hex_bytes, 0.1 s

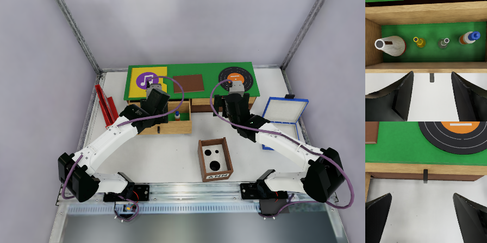R 182 762 520, -4 42 90, 100 0 5, 91. L -130 753 461, -2 71 70, 100 2 1, 55. Camera 956, -2 87 50, 100 2 0

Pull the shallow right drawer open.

7F88008057FA8007FD01180080080080080080067C
